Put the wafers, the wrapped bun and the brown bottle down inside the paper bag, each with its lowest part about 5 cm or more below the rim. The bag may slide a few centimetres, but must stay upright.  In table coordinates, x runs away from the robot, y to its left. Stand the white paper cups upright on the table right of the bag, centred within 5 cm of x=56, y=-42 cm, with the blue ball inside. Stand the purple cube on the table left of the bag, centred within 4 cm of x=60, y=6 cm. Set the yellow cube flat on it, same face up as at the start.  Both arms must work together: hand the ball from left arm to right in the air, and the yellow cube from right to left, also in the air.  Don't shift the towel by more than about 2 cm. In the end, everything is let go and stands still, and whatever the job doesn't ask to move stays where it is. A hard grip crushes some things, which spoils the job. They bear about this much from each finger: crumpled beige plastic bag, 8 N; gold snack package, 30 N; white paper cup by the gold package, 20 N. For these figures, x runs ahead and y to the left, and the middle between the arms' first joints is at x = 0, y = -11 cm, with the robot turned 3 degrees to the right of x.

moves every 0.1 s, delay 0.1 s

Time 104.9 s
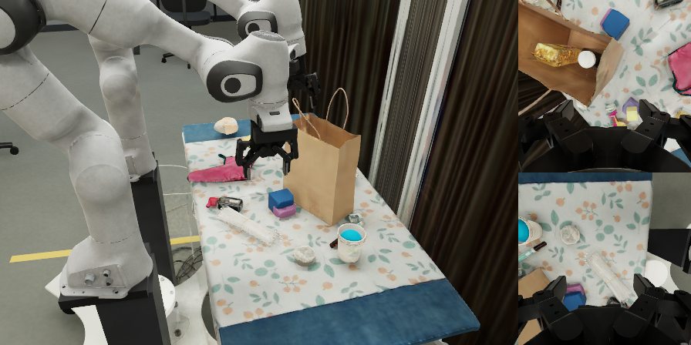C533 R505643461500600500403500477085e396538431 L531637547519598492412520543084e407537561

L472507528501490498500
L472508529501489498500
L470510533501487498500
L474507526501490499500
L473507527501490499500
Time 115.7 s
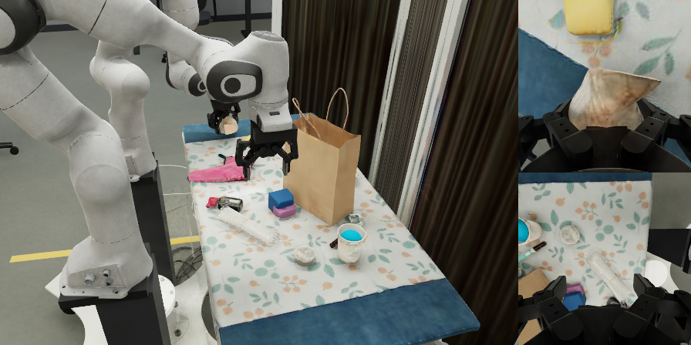C533 R505643461500600500403500477085e396538431 L469698632516598514427521434084e420545589

L498499498
L498500498
hold
hold
hold
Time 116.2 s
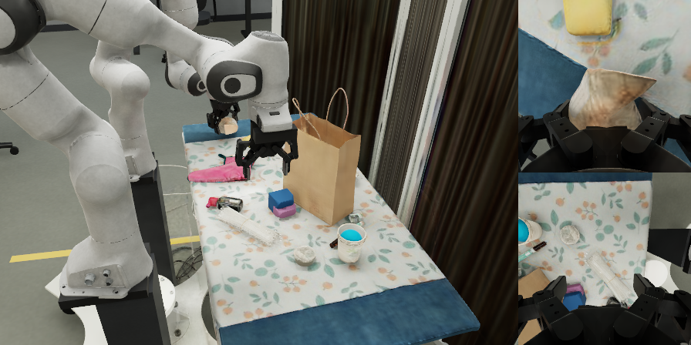C533 R505643461500600500403500477085e396538431 L469698631516598514427521434084e420544589

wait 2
L501501500
L501501499499500501500
L502501499
L502501500
hold
L501500502
L501500502500500500491
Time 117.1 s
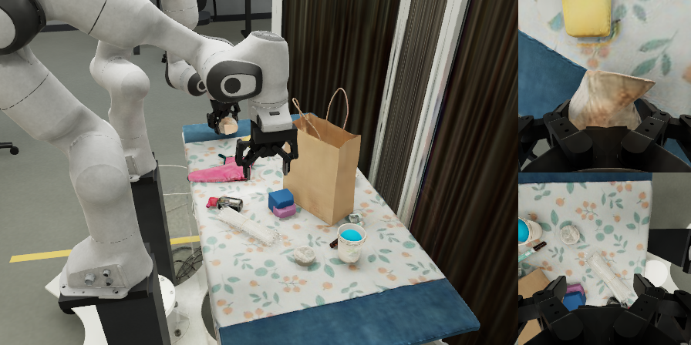C533 R505643461500600500403500477085e396538431 L469698631516598513427521435084e419544588

L502500502500500500491
L500478500499500501491
L499456499498500502500
L499433499499499501500
L500417499500497500500
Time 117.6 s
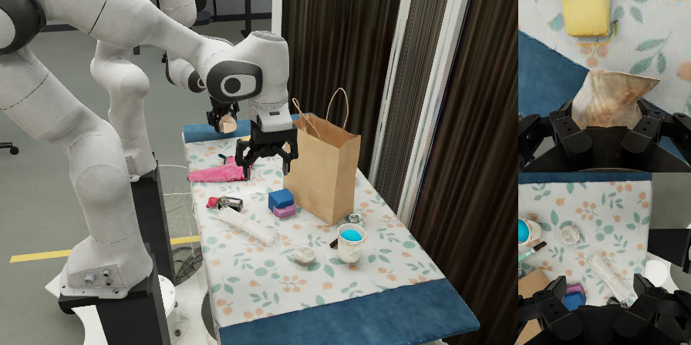C533 R505643461500600500403500477085e396538431 L468694631514598512426518435075e415542584

L504423490502494499500
L507437480503491499500
L512457469503489499500
L516473462503488500500
L519480461503488501500
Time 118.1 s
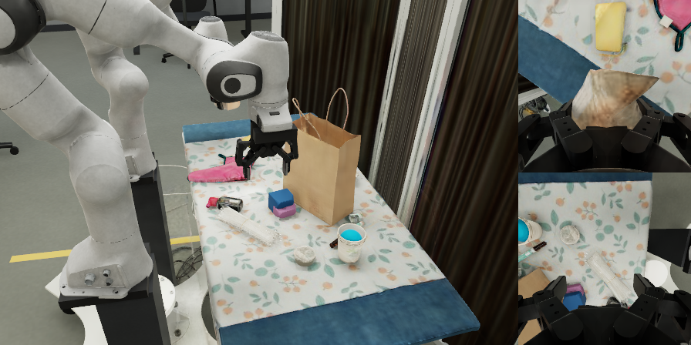C533 R505643461500600500403500477085e396538431 L472669627513598515433520428075e393536565

L513488472503491501500
L514487474503491501500
L516485474503490501500
L520482470503489501500
L518484477503492501500
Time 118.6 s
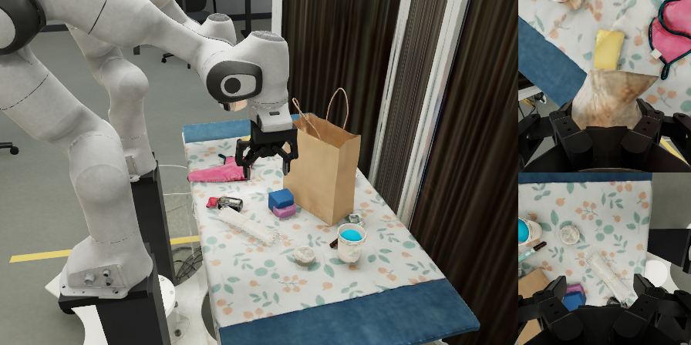C533 R505643461500600500403500477085e396538431 L479664614510598519443521420075e389536557

L520482475503492501500
L521482472503490501500
L524480467503489501500
L520484473503492500500
L521483471503492500500
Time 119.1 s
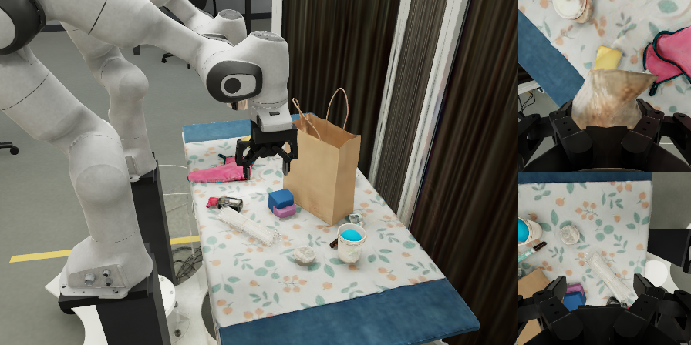C533 R505643461500600500403500477085e396538431 L485657604507597523454524415075e388537552

L522483470503491500500
L524481465503489501500
L521485472502492501500
L522485470502492500500
L524485469502491500500
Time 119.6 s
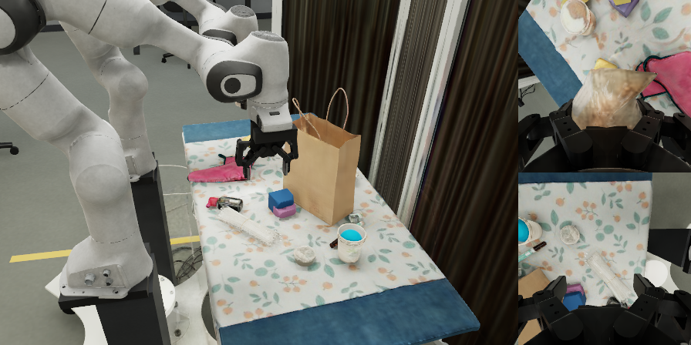C533 R505643461500600500403500477085e396538431 L492651593504596528464527411075e388537549

L526484464502489501500
L523488470501492501500
L526489468501492501500
L528491467500491501500
L531491462500490502500
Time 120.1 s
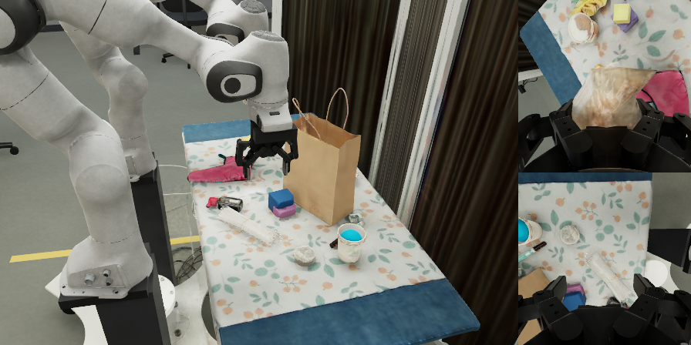C533 R505643461500600500403500477085e396538431 L498643583501595533476532408075e389538547

L528495468499492502500
L531495467498492502500
L532495466498491502500
L534492462498490502500
L530496468497492502500
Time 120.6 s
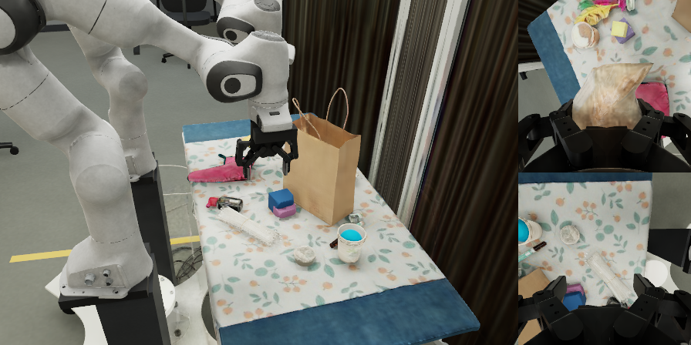C533 R505643461500600500403500477085e396538431 L505637572497593537488536407075e394537548

L531495466497492502500
L532494464497491502500
L534492460498489502500
L530495465497492502500
L532495462496492502500
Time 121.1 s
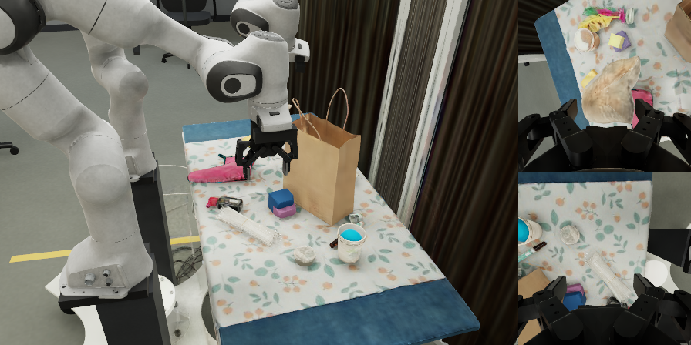C533 R505643461500600500403500477085e396538431 L512631561493591540500540408075e403537554

L532495460495491502500
L534493455496490502500
L529497460495493503500
L530497458495492503500
L530496457495491503500
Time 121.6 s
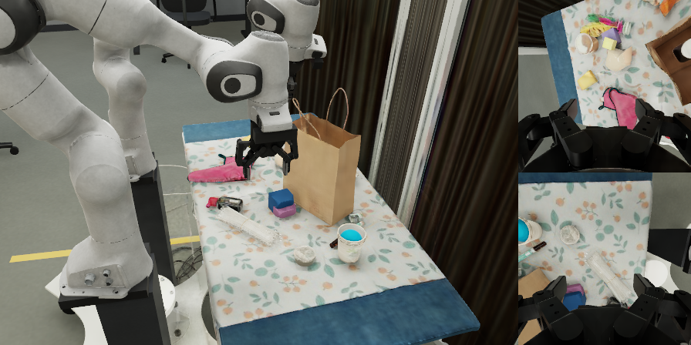C533 R505643461500600500403500477085e396538431 L520625551489590542512543410075e416539561

L533493454495489503500
L528497461495492503500
L530498461495491503500
L530498460496490503500
L531497458496489503500
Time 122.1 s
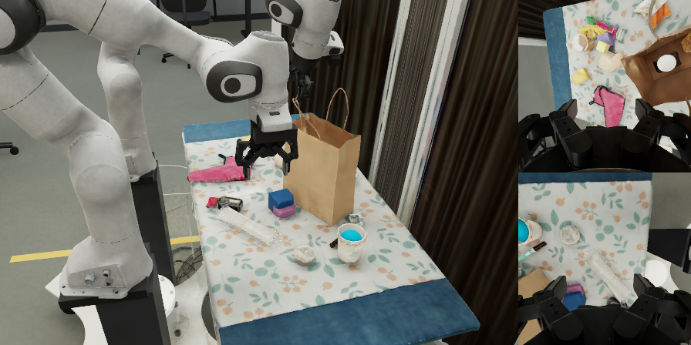C533 R505643461500600500403500477085e396538431 L527620539485590541523544413075e431546564

L528499462496491503500
L527505465496491503500
L524509469496491504500
L522511473496491504500
L519516478495493503500
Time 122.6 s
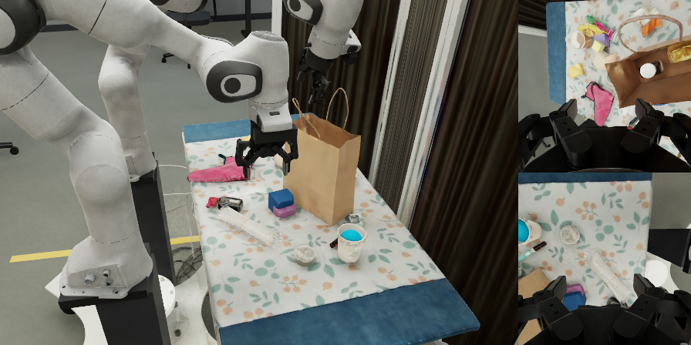C533 R505643461500600500403500477085e396538431 L534616528481589541534545417075e444554560

L516520483495495502500
L513521488495496502500
L510520491496497502500
L509519492496498502500
L509519491496498502500
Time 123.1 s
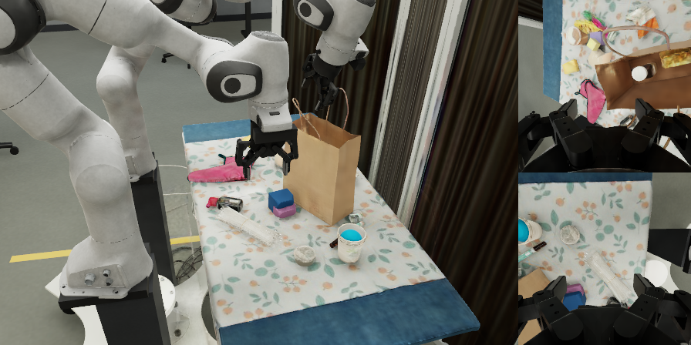C533 R505643461500600500403500477085e396538431 L537619525478589539539545420075e449559558

L509520490495498501500
L509518490495498501500
L509516490495499501500
L509514490495500501500
L508513490495501501500
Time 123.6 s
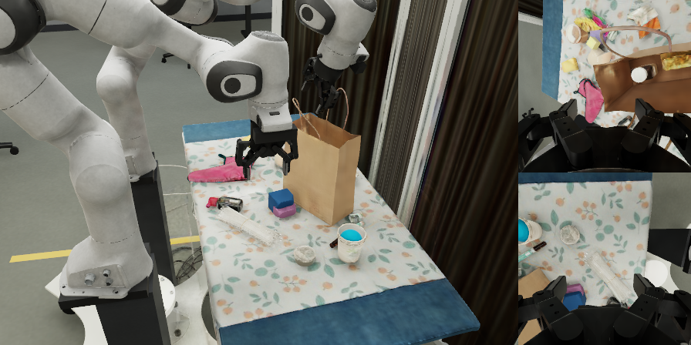C533 R505643461500600500403500477085e396538431 L537621525477589539541546421075e450560558

L508512490495501501500
L508512490495501501500
L507511491495500502500
L505509493496500502500
L503505495497500501500
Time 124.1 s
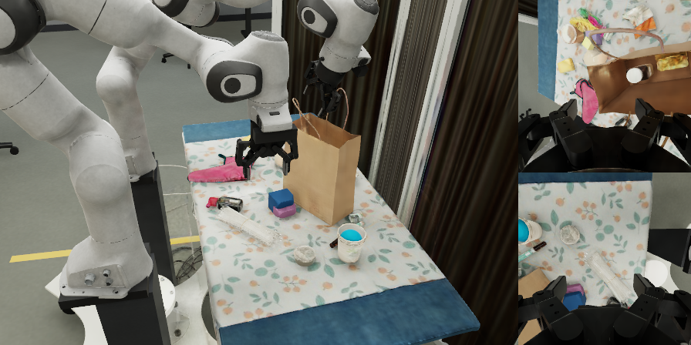C533 R505643461500600500403500477085e396538431 L539624523477590537541544420075e451562557

L500501497
L498497498
L497495499
L496496499
L496497500
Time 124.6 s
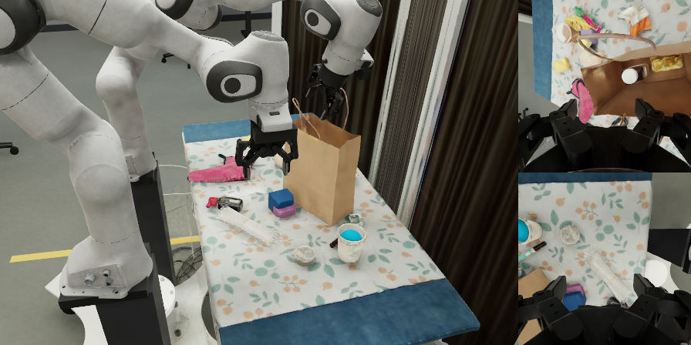C533 R505643461500600500403500477085e396538431 L540625522477591535541542419075e453564557

L496498501
L496498502
L496498503
L497498503
L497498503
L497499504
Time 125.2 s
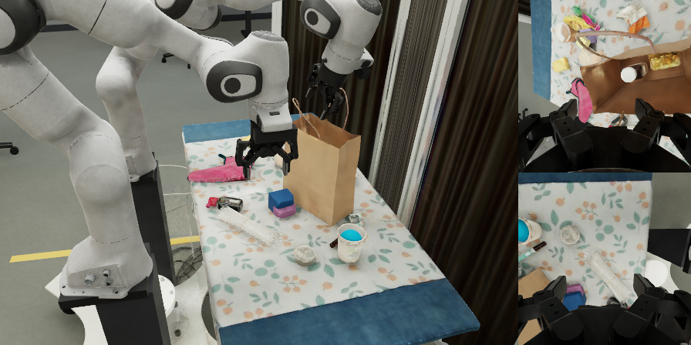C533 R505643461500600500403500477085e396538431 L540625522477591535541542419075e453563557

L497500504
L497501503
L498501502
hold
hold
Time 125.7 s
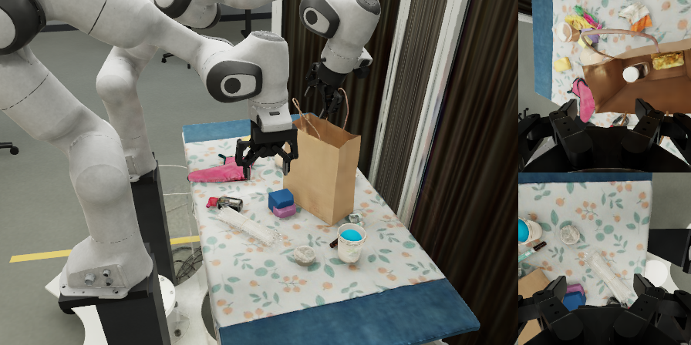C533 R505643461500600500403500477085e396538431 L539625523476590535541542419075e452563558

hold
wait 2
L502488505497501498510
L503476510495501496510
L499481523494502495509
L494492534494502494500
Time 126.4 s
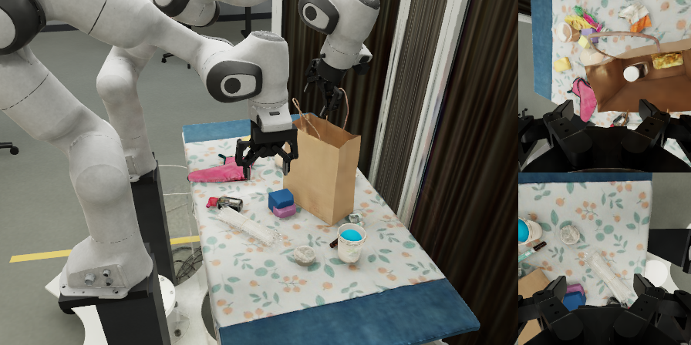C533 R505643461500600500403500477085e396538431 L539622524477592533541540418084e450561559

L489505542494502495500
L487511534496502496500
L486515534497502496500
L485517531497503496500
L485518533496503495500
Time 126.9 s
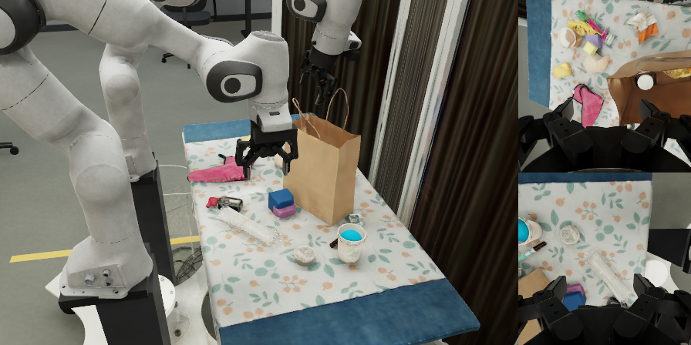C533 R505643461500600500403500477085e396538431 L537622539482595526542531415085e439551567

L488513526497503496500
L488512528497503496500
L488512529496503495500
L488513532495504494500
L490510527497503495500
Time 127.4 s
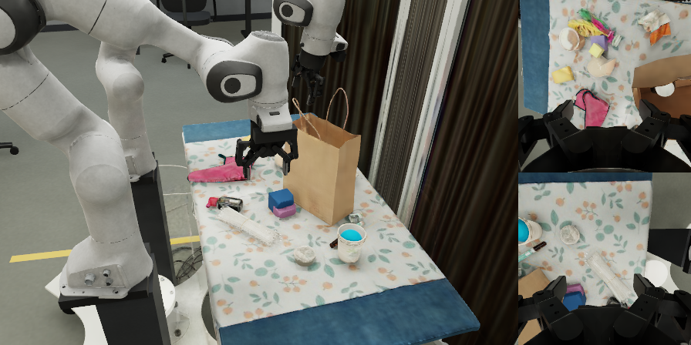C533 R505643461500600500403500477085e396538431 L533629552485597520542525413085e429545570

L490511529497503495500
L491512528497503495500
L491514531496504494500
L493511524497504495500
L493513522497504495500
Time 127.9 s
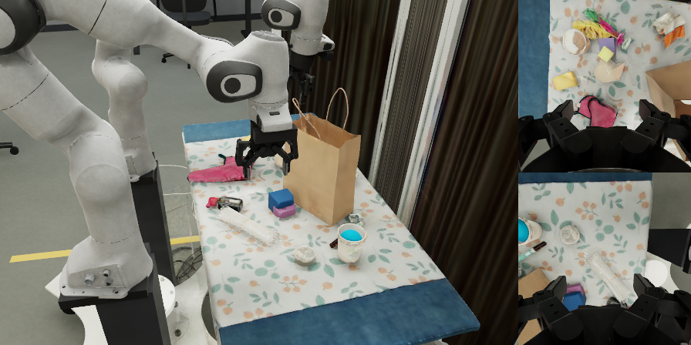C533 R505643461500600500403500477085e396538431 L528635566489598515542518411085e420541569

L495515517497504495500
L497521514496504495500
L498525513496504495500
L499533508495504495500
L501539502494505495500
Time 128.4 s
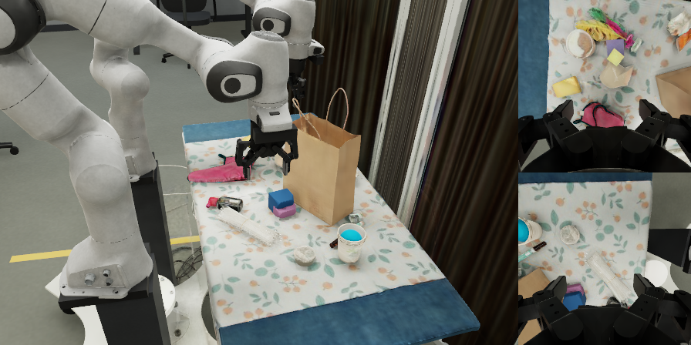C533 R505643461500600500403500477085e396538431 L525644576494599510541512410085e417539569

L503542498494505495500
L505534494495505496500
L508532491495504497500
L511528489495504497500
L512527488495504498500
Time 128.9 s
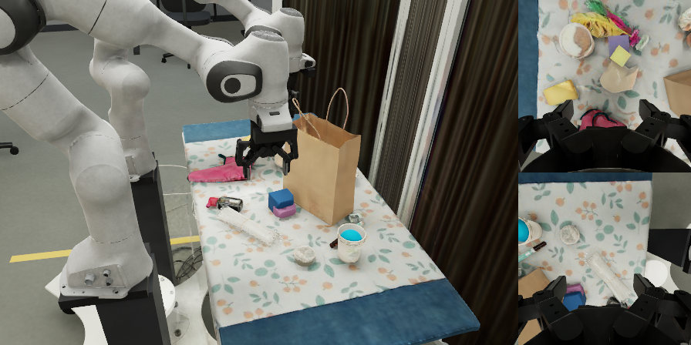C533 R505643461500600500403500477085e396538431 L522657579498600506541507409085e417540571

L512525488495505498500
L513522488495505498500
L513519489496505498500
L513516489497504498500
L513515489497504499500
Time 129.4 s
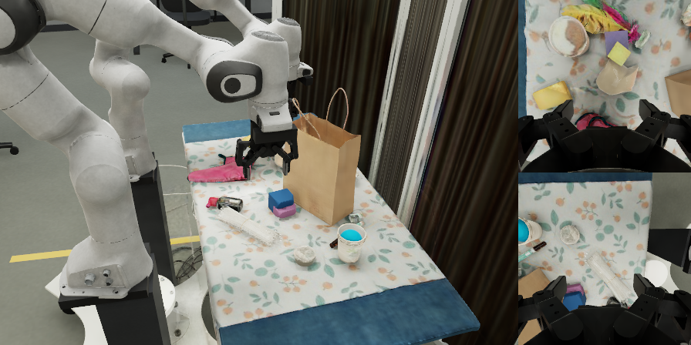C533 R505643461500600500403500477085e396538431 L521664579499600503540503408085e420541574

L513514489497504499500
L513514489497505498500
L514513490498505498500
L514510490498505498500
L514508490498504499500
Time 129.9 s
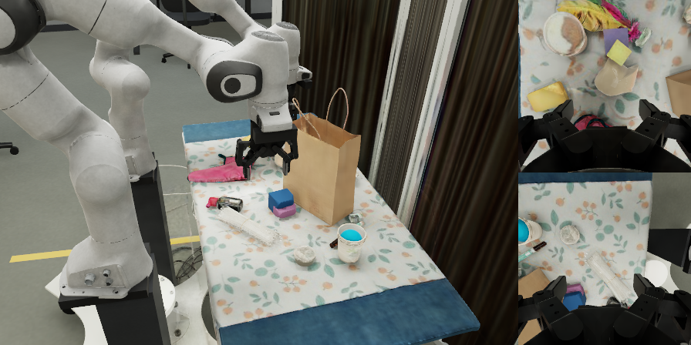C533 R505643461500600500403500477085e396538431 L521667579499600501540501408085e421542575

L514506490499505499500
L514505489499505499500
L514505489499505499500
L514505489499505499500
L514505490499504499500
L512503493
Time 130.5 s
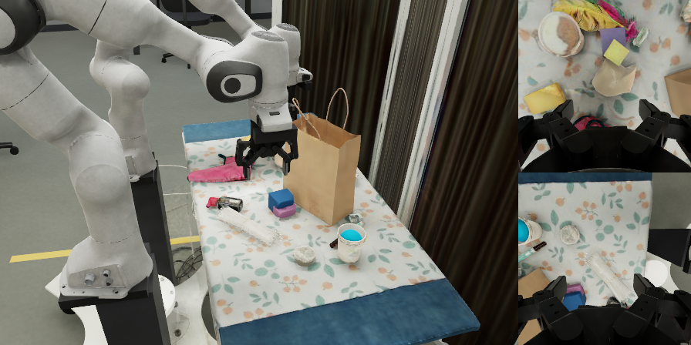C533 R505643461500600500403500477085e396538431 L522668577500600500538500408085e422542576

L509502497
L505500500
hold
L499498501
L497498501
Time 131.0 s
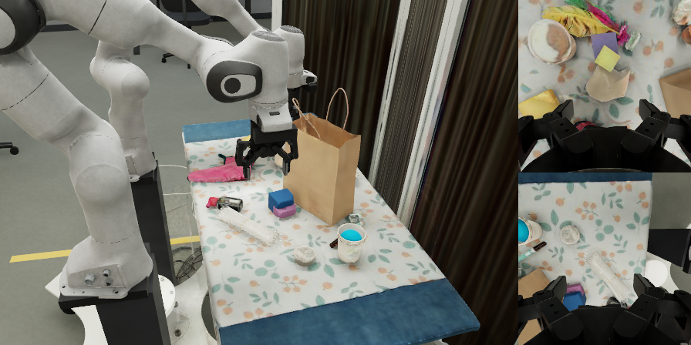C533 R505643461500600500403500477085e396538431 L525670576500600499536499407085e425544578

L497498501
L497498501
L497498501
L497498501
L497498501
L497498501
L497498501
L497498501
L497498501
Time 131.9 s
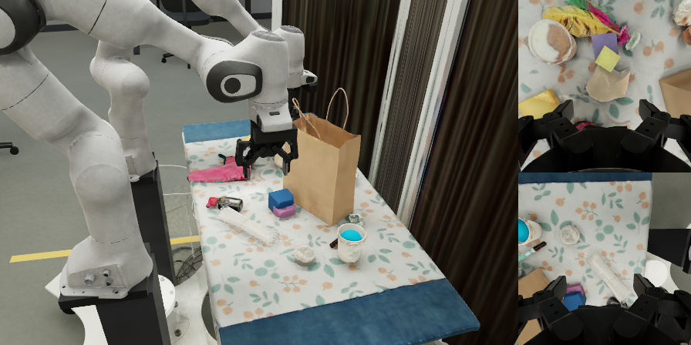C533 R505643461500600500403500477085e396538431 L525670576501600499536499407085e425544577

L497498501
L497499501
L497499501
L497500500
hold
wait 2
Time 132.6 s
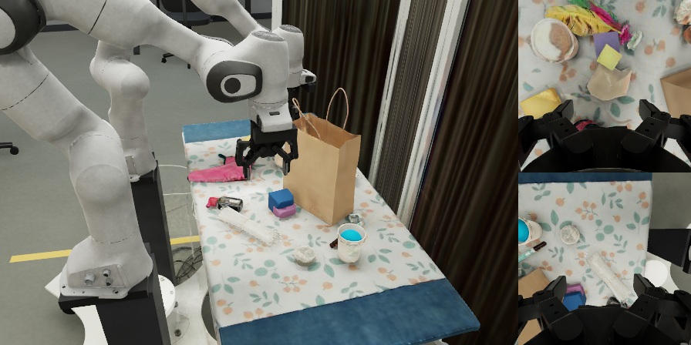C533 R505643461500600500403500477085e396538431 L524669576500600500536500407085e424543577

hold
hold
L508505502500508500468
L516509504500516500468
L522514506499524500470
L528519506497527501484
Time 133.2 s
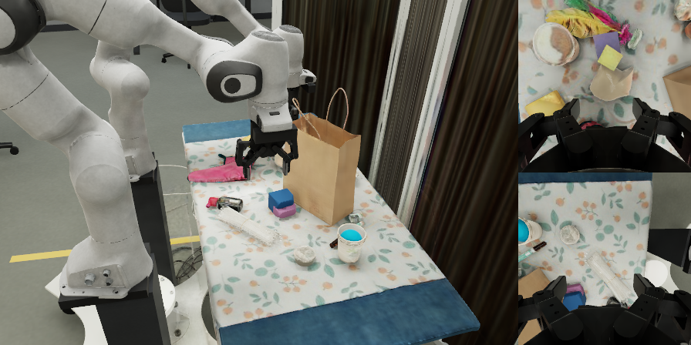C533 R505643461500600500403500477085e396538431 L525669577500600502529502404062e425544577

L532524506496529502500
L534528507496529503500
L534532507496528503500
L534534506496526502500
L531533504496520501500
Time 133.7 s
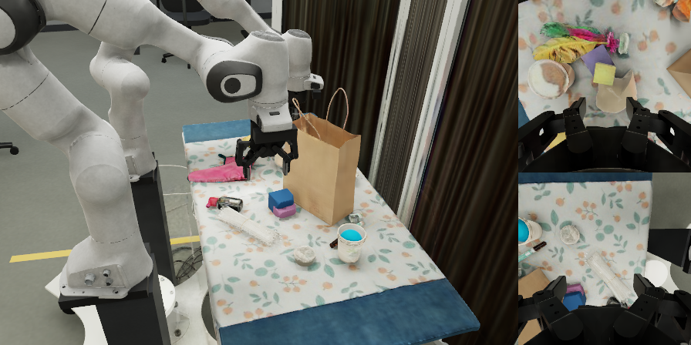C533 R505643461500600500403500477085e396538431 L532674580500600503495503400053e431548583

L528532502497514500500
L524530500497509499500
L522529499498506498500
L518529498498504497500
L515530499498504498500
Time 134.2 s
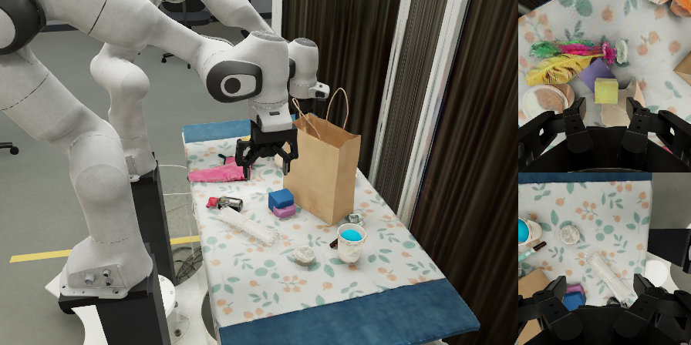C533 R505643461500600500403500477085e396538431 L537681581501600501481501402053e438554589

L512526499498503499500
L509522500499502500500
L509517500
L509514500
L510513500499502500500
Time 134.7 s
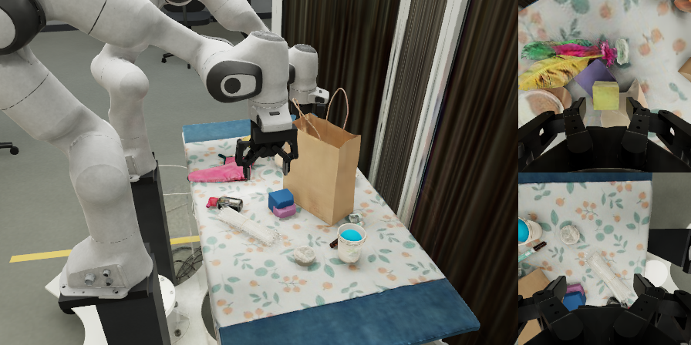C533 R505643461500600500403500477085e396538431 L537685581501600500480501402053e440556590

L509513500
L509513500
L509513500
L509513500499502501460
L509513500499502501460
L508512500499502500460
L507509499499501500463
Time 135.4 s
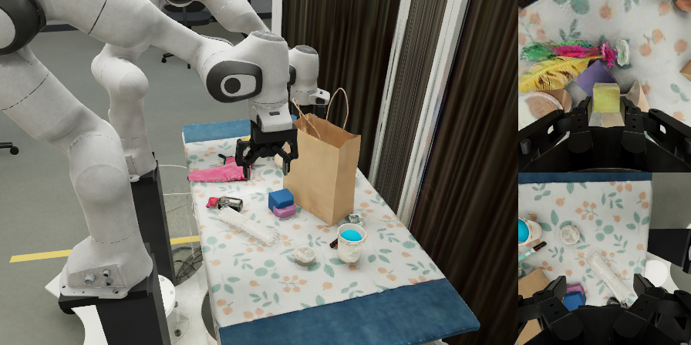C533 R505643461500600500403500477085e396538431 L538687581500600500480501402033e441557589

L504506500499501500470
L502506500499501500470
L501506499499500501470
L500506499
L498500500499503502490
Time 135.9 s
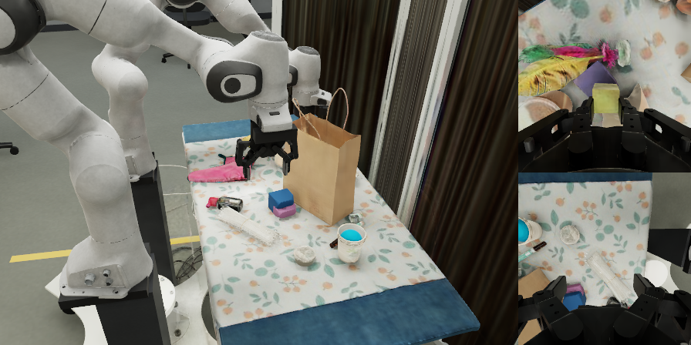C533 R505643461500600500403500477085e396538431 L540687581501600500479500402029e442558590

L495493501499507503490
L498492502499514503490
L501491502499519501490
L503492501499522501490
L504493501498524501490
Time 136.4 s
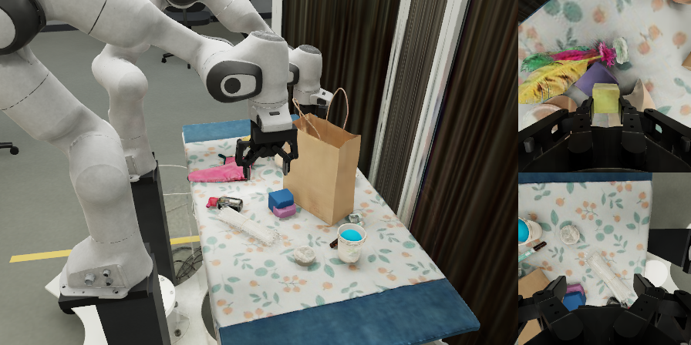C533 R505643461500600500403500477085e396538431 L540686582500600501464501407029e442558590

L504494502498525501490
L504495503499525501490
L504496503499525501490
L504496503499525501490
L504496502498525501490
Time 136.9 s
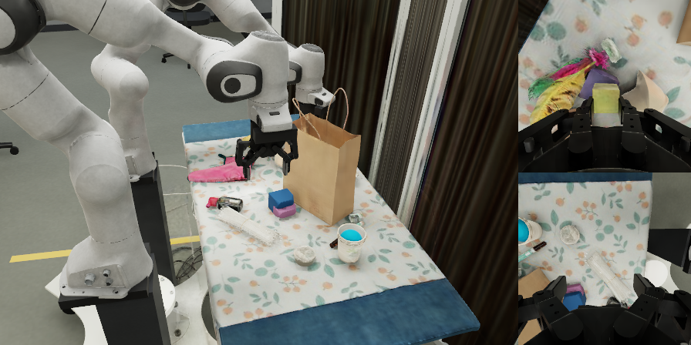C533 R505643461500600500403500477085e396538431 L542686583499600501436500424029e443560592

L504495502498525501490
L505495502499525500490
L506494502499524499490
L504494501499518499490
L502494500499510500490
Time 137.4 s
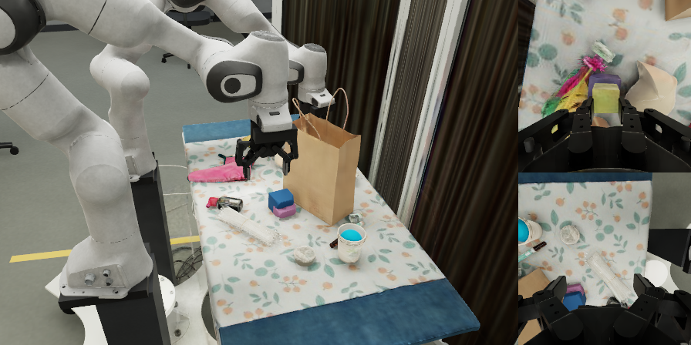C533 R505643461500600500403500477085e396538431 L545686584500600501415500448029e444562594

L500494499499505500490
L499494499
L498494499
L498494499
L498494500
